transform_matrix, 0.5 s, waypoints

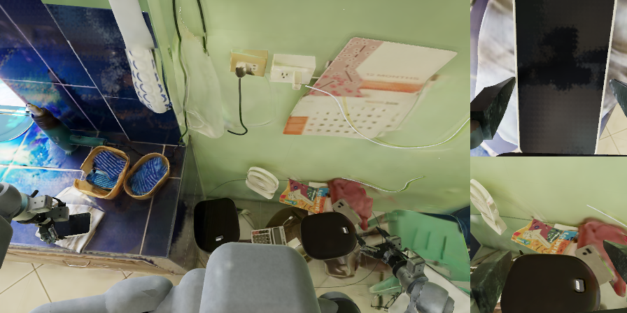R 302 -468 388, 77 27 -57, 35 -94 2, 88. L 218 633 444, 2 -9 -100, -97 -26 0, 87. Camera 33 41 1440, 46 1 -89, 8 -100 2
right matrix: 0.532 0.350 0.771 0.302 0.219 -0.936 0.274 -0.468 0.818 0.023 -0.575 0.388; gripper: 0.088
left matrix: 0.259 -0.966 0.023 0.218 -0.961 -0.260 -0.093 0.633 0.096 0.002 -0.995 0.444; gripper: 0.087

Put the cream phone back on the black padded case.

left matrix: 0.257 -0.966 0.028 0.219 -0.961 -0.259 -0.093 0.633 0.097 -0.003 -0.995 0.462; gripper: 0.088
